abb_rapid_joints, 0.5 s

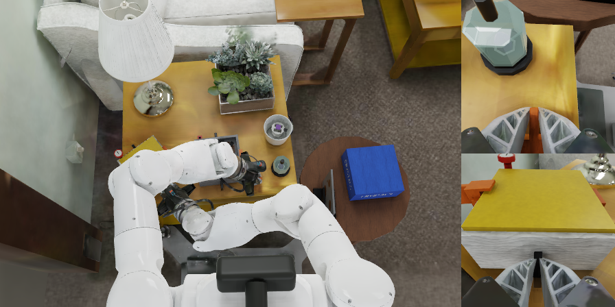R joints -36 -100 -35 -63 90 -14 -43, 397 245 38, 65 49 -58, 60 -80 0, 9. L joints 12 -80 49 -65 -76 5 -18, 419 -69 21, 5 -50 -87, -100 -9 0, 8. Camera -11 26 1423, 35 0 -94, -4 -100 -1
T_ROB_R: MoveAbsJ [-36.4,-100.2,-34.8,-62.8,89.8,-13.7,-43.2], vmax, fine, tool0;
T_ROB_R: g_MoveTo 8.9;
T_ROB_L: MoveAbsJ [11.7,-79.6,48.6,-65.3,-76.2,5.3,-18.3], vmax, fine, tool0;
T_ROB_L: g_MoveTo 7.7;

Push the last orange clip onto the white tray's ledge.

T_ROB_R: g_MoveTo 0.0;
T_ROB_L: MoveAbsJ [-1.7,-76.3,48.1,-75.3,-72.2,5.1,-23.0], vmax, fine, tool0;
T_ROB_L: g_MoveTo 0.0;
